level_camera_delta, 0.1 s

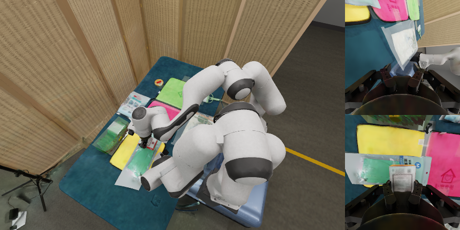R -156 948 407, -1 100 0, 36 0 93, 58. L 71 942 312, 58 58 57, 49 -81 33, 68. Camera 1051, 0 84 54, 100 0 0

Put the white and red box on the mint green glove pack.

R466527457500502498460 L571526492505475482500
